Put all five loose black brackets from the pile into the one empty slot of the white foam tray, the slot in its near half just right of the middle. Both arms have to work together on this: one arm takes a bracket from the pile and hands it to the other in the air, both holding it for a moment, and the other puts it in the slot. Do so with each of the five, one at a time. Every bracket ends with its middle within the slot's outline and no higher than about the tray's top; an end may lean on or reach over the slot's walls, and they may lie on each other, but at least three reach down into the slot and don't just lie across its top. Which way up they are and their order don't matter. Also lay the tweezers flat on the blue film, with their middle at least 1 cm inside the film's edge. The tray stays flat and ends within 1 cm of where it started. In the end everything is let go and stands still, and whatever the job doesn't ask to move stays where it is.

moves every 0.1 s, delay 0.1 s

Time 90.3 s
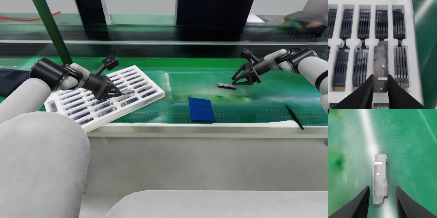C545 R578606393432572516523500597034e591545299 L461601365556573540559500419018e419569260

L499502501
L499502501
L499501501
hold
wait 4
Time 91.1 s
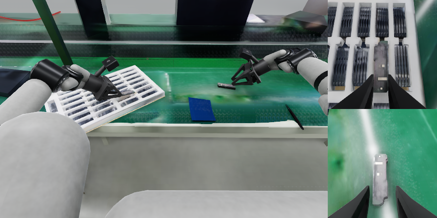C545 R578606393432571516523500597034e591545299 L460602365556573540559500419018e419569260

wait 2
R499503499 L500503500
R499506499 L500506500
R500507499 L500507499
R500508499 L500507499
R500506500 L500506499
